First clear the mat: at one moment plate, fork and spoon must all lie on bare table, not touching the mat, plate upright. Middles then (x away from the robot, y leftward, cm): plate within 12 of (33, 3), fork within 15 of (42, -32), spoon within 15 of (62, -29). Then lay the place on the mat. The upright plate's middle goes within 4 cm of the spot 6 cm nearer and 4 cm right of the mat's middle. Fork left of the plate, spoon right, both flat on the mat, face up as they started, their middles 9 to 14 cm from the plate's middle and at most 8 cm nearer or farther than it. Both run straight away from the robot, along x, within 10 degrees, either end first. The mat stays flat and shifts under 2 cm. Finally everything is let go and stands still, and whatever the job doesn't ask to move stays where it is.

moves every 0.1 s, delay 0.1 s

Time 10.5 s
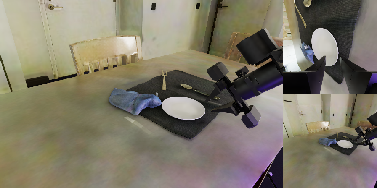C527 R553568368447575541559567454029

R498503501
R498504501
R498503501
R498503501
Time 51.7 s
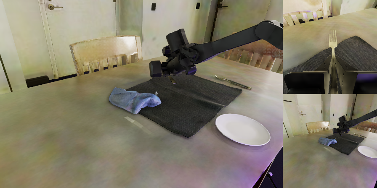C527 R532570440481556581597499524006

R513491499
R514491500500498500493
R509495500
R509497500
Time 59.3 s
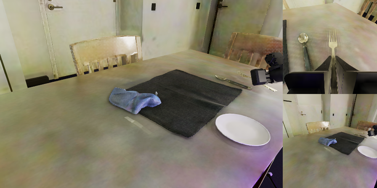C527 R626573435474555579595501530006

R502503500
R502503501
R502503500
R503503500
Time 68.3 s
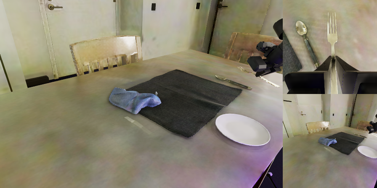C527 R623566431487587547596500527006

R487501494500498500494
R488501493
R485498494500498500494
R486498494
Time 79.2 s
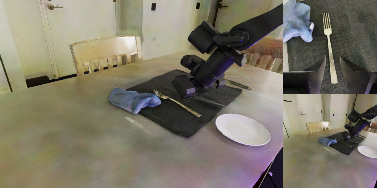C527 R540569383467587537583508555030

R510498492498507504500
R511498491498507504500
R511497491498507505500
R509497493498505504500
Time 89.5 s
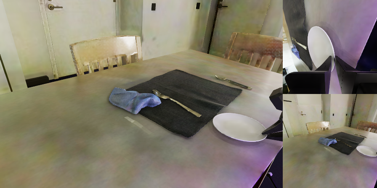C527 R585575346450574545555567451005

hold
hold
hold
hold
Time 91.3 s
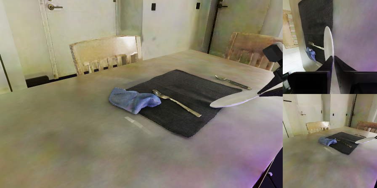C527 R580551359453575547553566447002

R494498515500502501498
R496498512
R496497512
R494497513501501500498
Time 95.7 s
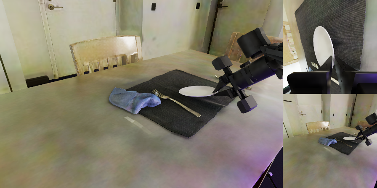C527 R567571393459574552546567442003

R500505500
R501505500
R500505499
R501505499
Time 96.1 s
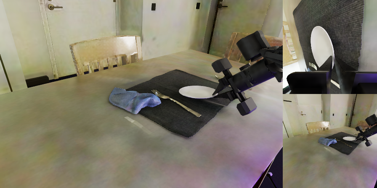C527 R567572393459574552546567442003

R501505500
R501505500
R500505500500501500497
R500503499
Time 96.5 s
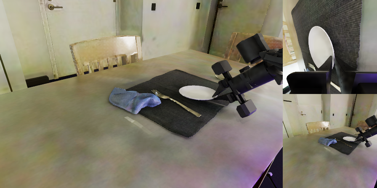C527 R567574393458574553546567442003

hold
hold
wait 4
R501500500500500500527
R500500500500500500527
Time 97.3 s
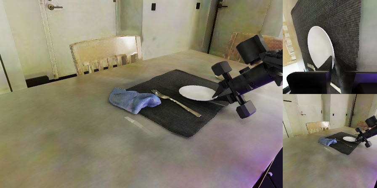C527 R567575392459574553546567442008

R500500500500500500521
R499498501
hold
hold
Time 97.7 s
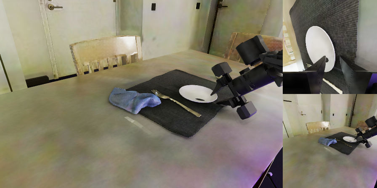C527 R567575392459575552546567441030

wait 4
R508490495500500499500
R515480491500499498500
R515482496502496495500
R513491503503493492500
R511493508504492492500
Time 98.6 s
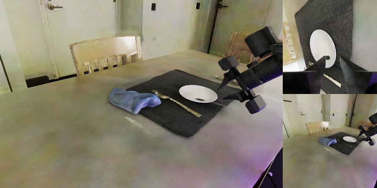C527 R572569391461576552552565445030

R507494507502494494500
R507496508502494494500
R507498509503492493500
R509497512503492492500
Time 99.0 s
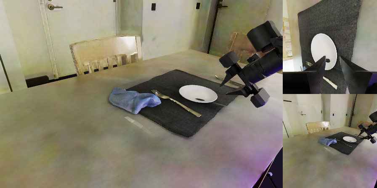C527 R576566395462577551563562453030

R506498508502494494500
R507499509502494494500
R508500510502493493500
R509499512503492492500
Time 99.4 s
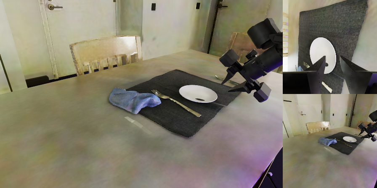C527 R578566399464579550572557462030

R507500509502493494500
R507500509502493494500
R508500510502492493500
R509500511503491493500
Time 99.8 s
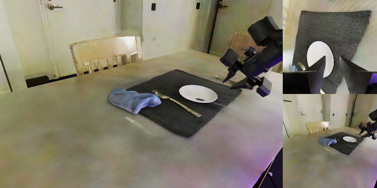C527 R581565403465580549580552471030

R507500509502493494500
R507501509501493494500
R507500510502492494500
R509500512503491493500
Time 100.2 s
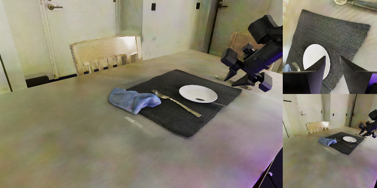C527 R584565407466582547587546482030

R506501509502492494500
R507501508501493494500
R508501510502492494500
R508500512502491494500
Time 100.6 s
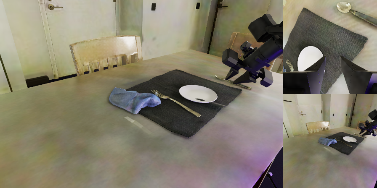C527 R587565411468583546592540493030

R507501509501493495500
R506500509501492495500
R509501510502491494500
R509501512502490493500
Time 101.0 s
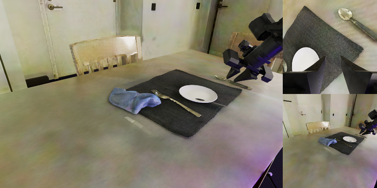C527 R590565415468584544594533505030

R507501508502493495500
R507501508502493495500
R508503509501491495500
R509502512502490494500
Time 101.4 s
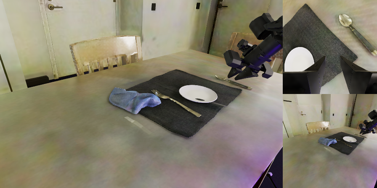C527 R592565418469585543595528515030

R506502509501493495500
R506502509501493495500
R508503510501491495500
R509503512502489494500
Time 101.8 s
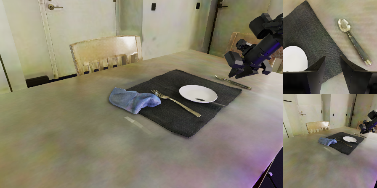C527 R595566423469586540594520528030

R507502508502492496500
R506503507501492496500
R508504509501491495500
R508504512502490495500
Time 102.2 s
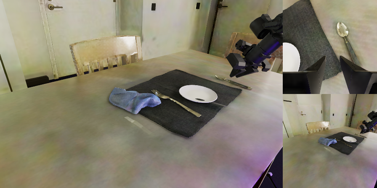C527 R598567427469587538591514540030

R506503509502492496500
R506503507501493496500
R506504507501493496500
R505504507501493496500
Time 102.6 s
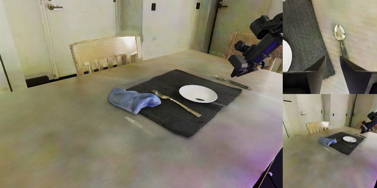C527 R600568430470588537587509549030

R505505507501493497500
R504503505501494497500
R504503504501496498500
R502503503500497499500
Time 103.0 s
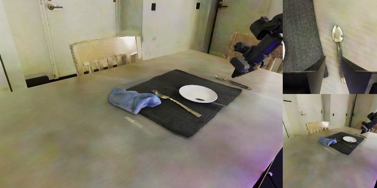C527 R602569433470588536582505557030

R503502505500497499500
R503503504
R503502504501498499500
R502502503
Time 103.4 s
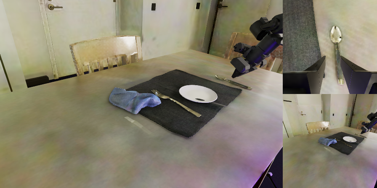C527 R603570434470589535580504559030

R502503503500498499500
R504503504500498498500
R503503504
R502503503501498499500
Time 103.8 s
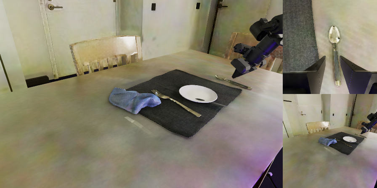C527 R604571435470589535579503561030

R502502503500497499500
R503503503
R502502504500498499500
R502502503
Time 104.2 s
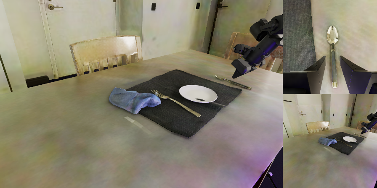C527 R605572437470589534577502563030

R502501502
R500502500
hold
hold
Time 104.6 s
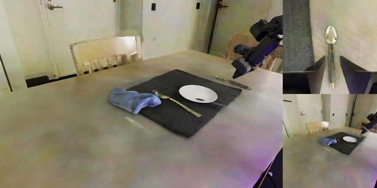C527 R606572437470589534577501564030

hold
R501502500
R502505499
R501506499
R501506499
R500505499
R500506499
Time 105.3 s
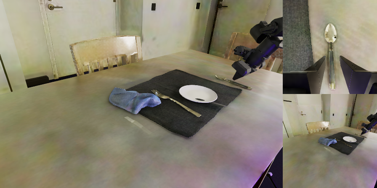C527 R606574437470589534577501564030

R500505499
R501505500
R500505500
R500504500
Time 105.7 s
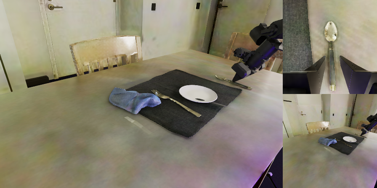C527 R606575437470589534577501564030

R499505500
R499505500
R499505500
R499504500
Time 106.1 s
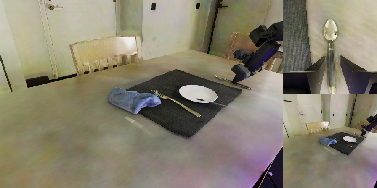C527 R606577437470589534577501564030

R500504500
R500505500
R500503500
R500504500
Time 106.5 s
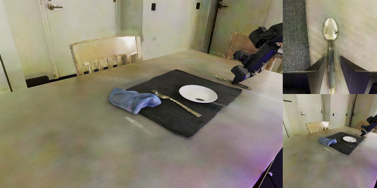C527 R606578437470589534577501564030

R500500500
R500500500
hold
hold
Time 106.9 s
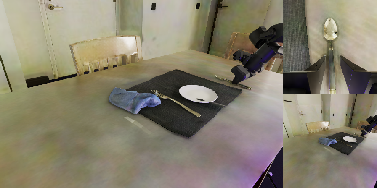C527 R606578437470589534577501564030

R499500500
R500499500
hold
hold
hold
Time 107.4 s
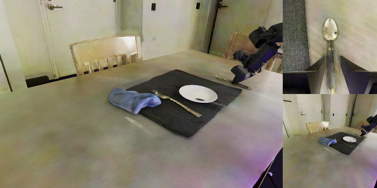C527 R606578437470589534577502564030

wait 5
R500500500501500500470
R501500500500500500470
R500501500500500500485
R499499500500500500491
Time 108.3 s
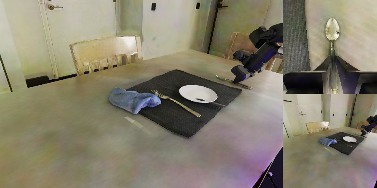C527 R607578437470589534577501564009

R500500500500500500491
R500499500501500500491
hold
hold
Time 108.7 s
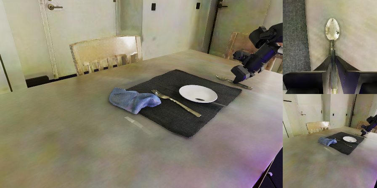C527 R606578437470589534577501564009

hold
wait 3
R499490500
R499480499
R487475494
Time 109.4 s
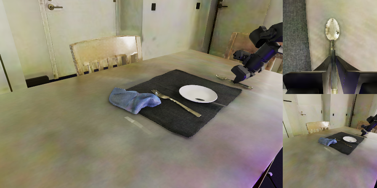C527 R606575437470589534577501564009

R477475489500501500491
R476487489
R483496492
R488501494
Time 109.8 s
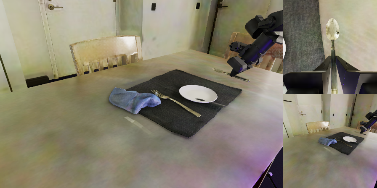C527 R598569433471589534577501563009

R487500494
R485499494
R486499493
R490499495
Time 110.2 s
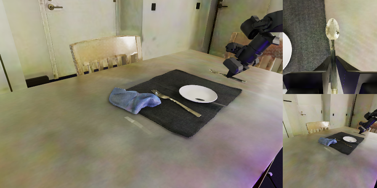C527 R594569431471590534577501564009

R490500496
R488501495
R486502494500500501491
R486501494
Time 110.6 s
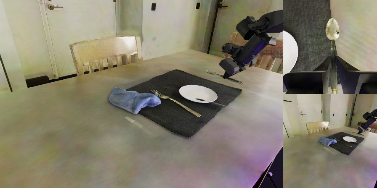C527 R588569428471590534577501564009

R487500495
R489501495
R490501496
R493501497
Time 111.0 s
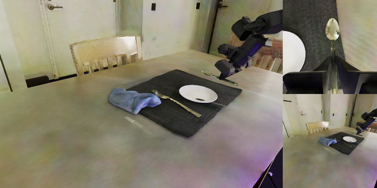C527 R585570426471589534577501564009

R495502498
R496506498
R495505499
R495505498
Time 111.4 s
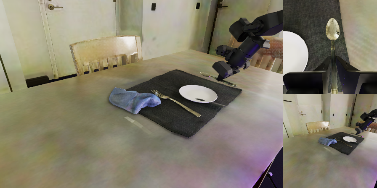C527 R582571426471589535577501564009

R496506498500499500491
R496505499
R497505499
R497505498
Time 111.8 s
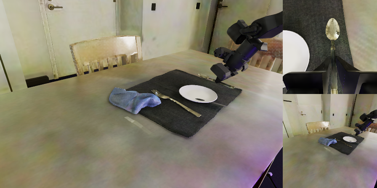C527 R581573425471589534577501564009

R497504499
R497504499
R498503500
R497503499500499500491
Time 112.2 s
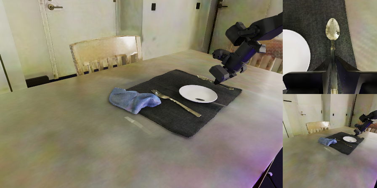C527 R580574424471589534577500564009

R498504499
R496504499
R497504499
R496503499
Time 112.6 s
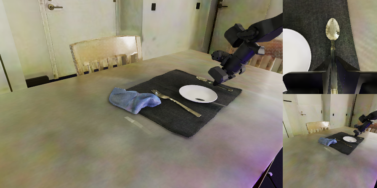C527 R579576424470589534576501565009

R499503499
R499502499
hold
hold
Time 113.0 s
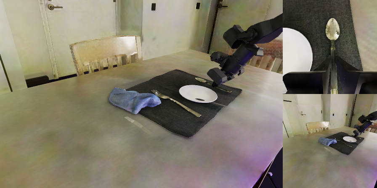C527 R578577423470589534576501565009

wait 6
R501501500500500500514
R501500501500500500509
R500499500500500500508
R500498501501499500495
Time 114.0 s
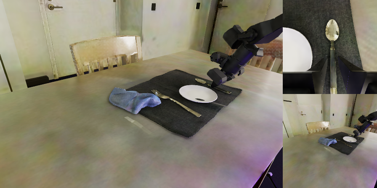C527 R578577424470589534576501565014

hold
hold
hold
hold
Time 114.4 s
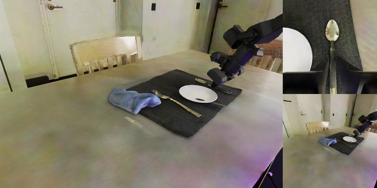C527 R578577424470589534576500565017

R499495500
R500492499
R500485500
R500482500
R500489500
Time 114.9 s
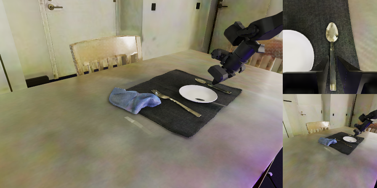C527 R578572424470589534576500565017

R500496500
hold
hold
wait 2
R501481492500501501540
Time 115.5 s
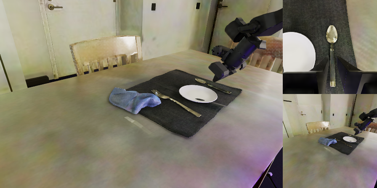C527 R578571423470589534576500565017

R502462483500501501540
R504455470501501501540
R503460462501500501527
R505464457501500501513
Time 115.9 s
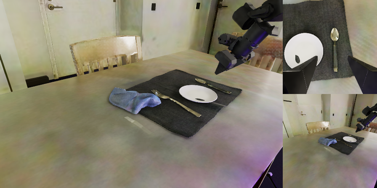C527 R579555413469588536576501565077

R505463457
R505464457
R505464458501499501500
R503480475
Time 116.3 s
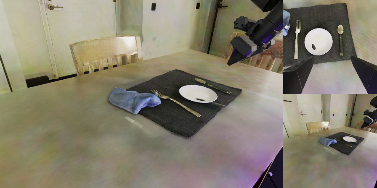C527 R581540397468587537576500565080

R502493492
hold
hold
hold
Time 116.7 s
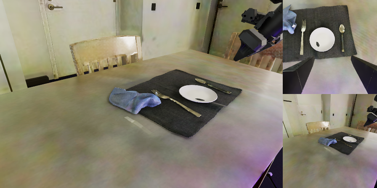C527 R582538395468587537576500565080

hold
hold
hold
hold
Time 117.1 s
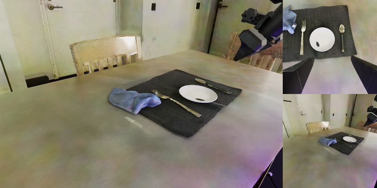C527 R582538395468587537576500565080

hold
hold
hold
hold
